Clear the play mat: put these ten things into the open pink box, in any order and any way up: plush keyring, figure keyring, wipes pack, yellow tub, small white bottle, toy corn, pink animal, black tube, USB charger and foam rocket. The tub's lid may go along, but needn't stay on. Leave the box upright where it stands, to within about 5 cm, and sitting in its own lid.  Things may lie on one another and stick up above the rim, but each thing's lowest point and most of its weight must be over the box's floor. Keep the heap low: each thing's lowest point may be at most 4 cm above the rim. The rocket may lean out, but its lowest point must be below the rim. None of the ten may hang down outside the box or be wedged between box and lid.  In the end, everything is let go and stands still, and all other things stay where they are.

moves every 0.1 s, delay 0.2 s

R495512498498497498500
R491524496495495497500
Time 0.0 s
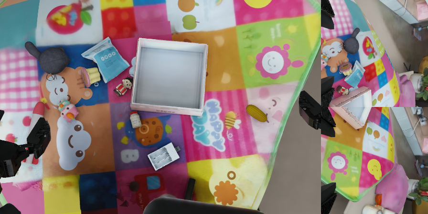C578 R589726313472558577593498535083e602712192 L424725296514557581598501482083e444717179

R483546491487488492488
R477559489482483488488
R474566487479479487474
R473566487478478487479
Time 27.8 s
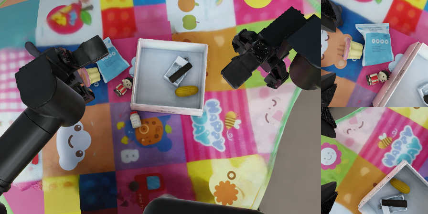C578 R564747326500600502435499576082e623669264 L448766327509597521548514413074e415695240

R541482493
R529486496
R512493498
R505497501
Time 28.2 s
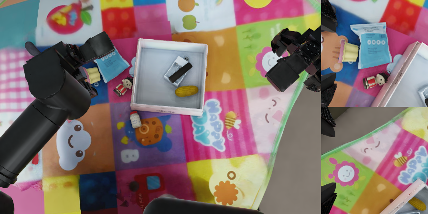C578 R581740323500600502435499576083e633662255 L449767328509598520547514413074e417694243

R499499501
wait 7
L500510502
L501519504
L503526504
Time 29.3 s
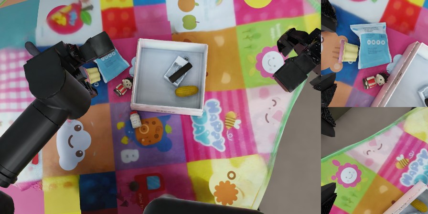C578 R582740323500600502435498576083e634661254 L449768329508598520547514413074e418695243

L504528503
L503524503
L502519502
L502513502
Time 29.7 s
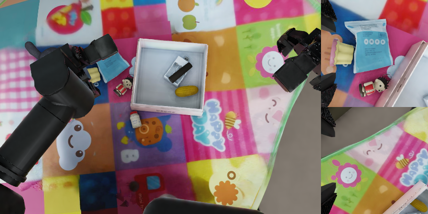C578 R582740323500600502435498576083e634661254 L450777331508598520547514413074e422697244

L502511501
L501507500500501499460
L501504499500500499460
L500502500500500500460
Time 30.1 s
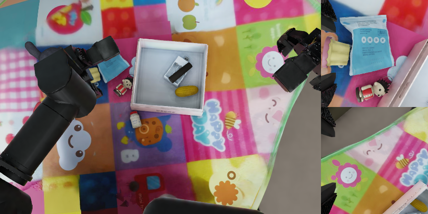C578 R582740323500600502435498576083e634661254 L450781332509598520547514413070e424699244

L499501499500500500460
L499501499500500500460
L500501499500500500460
L500501499500500500460
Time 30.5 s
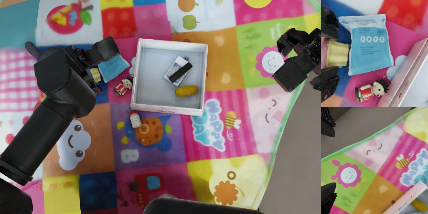C578 R582740323500600502435498576083e634661254 L450782332509598520547514413052e424699244

L500490499
L500479499
L500470502
L499467504
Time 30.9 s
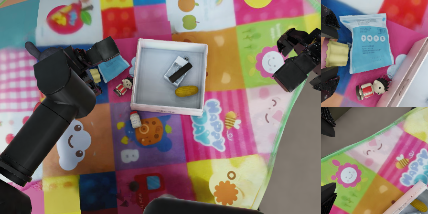C578 R582740323500600502435498576083e634661254 L450779331509598519547513413052e423698244

L499478504
L500491503
L501498501
L500498501
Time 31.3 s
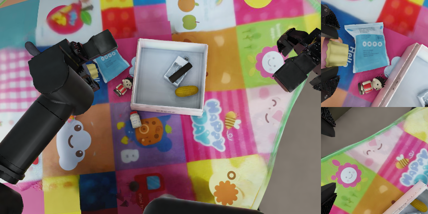C578 R582740323500600502435498576083e634661254 L450771331509598520547514413052e421696244

L500498501
L501498501
L500498501
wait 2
L502488501
L505477501
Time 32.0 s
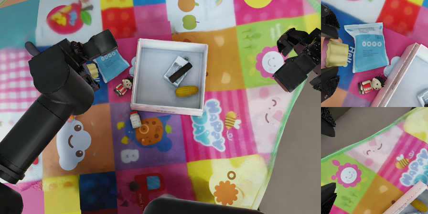C578 R582740323500600502435498576083e634661254 L450770331509598520547514413052e421695245

L527469503502505500490
L546469503503510501490
L564477503503513501490
L569485504503513501490
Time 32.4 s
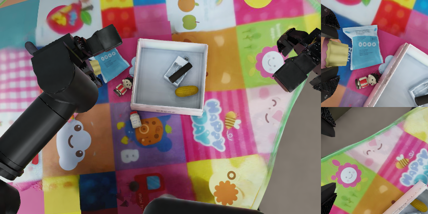C578 R582740323500600502435498576083e634661254 L459760332510597521542515410052e423693248

L570497502503513501490
L567505502503513501490
L545521501502509501490
L526531501501505500490
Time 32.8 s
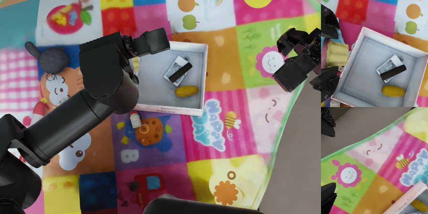C578 R582740323500600502435498576083e634661254 L486758333512597523525520405052e433694254

L508540498
L504541496
L501534497
L501527497
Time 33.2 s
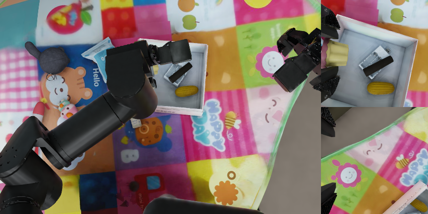C578 R582740323500600502435498576083e634661254 L492771334513596524520522405052e440698254

L502518498
L502515498
L502508499500500500514
L501503499500500500513
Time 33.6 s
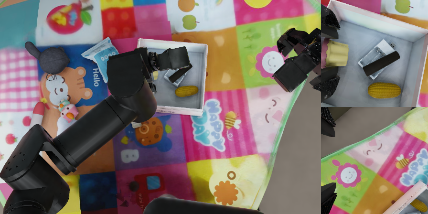C578 R582740323500600502435498576083e634661254 L492778334513596524521521404052e443701252

L501501499500500499511
L501501499500500499506
hold
hold
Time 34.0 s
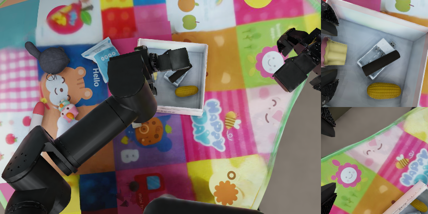C578 R582740323500600502435498576083e634661254 L492779334513596524521521404063e443701252

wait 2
L499490497
L498481495
L493467493500501501500
L490458490500503501500
